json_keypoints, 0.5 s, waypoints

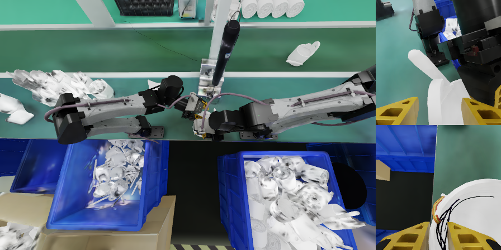R -27 -1 142, -2 57 -82, 100 6 2, 14. L 49 -2 181, -25 -91 -33, -94 31 -14, 38. Camera -154 53 692, 28 3 -96, 2 -100 -3
{"right": {"points": [-25.4, -69.8, 240.1, -44.4, -2.3, 141.2, -10.4, -0.2, 142.0]}, "left": {"points": [79.0, 107.4, 220.9, 21.4, 7.3, 177.3, 75.7, -10.8, 185.4]}}

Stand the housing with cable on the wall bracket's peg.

{"right": {"points": [-25.2, -69.8, 240.1, -37.2, -1.9, 141.4, -17.3, -0.6, 141.8]}, "left": {"points": [78.0, 106.0, 221.5, 38.6, -0.1, 180.4, 57.4, -6.3, 183.1]}}
